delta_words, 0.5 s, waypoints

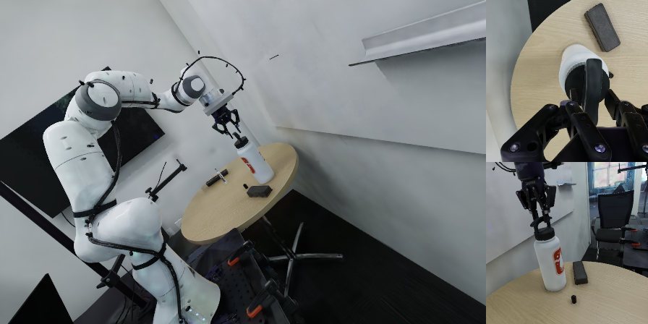R -223 266 1086, 0 100 0, -96 0 -28, 39. Camera 546, -23 34 91, 83 56 0

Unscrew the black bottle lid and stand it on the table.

R left 2 up 2 tipaway 0 open 1
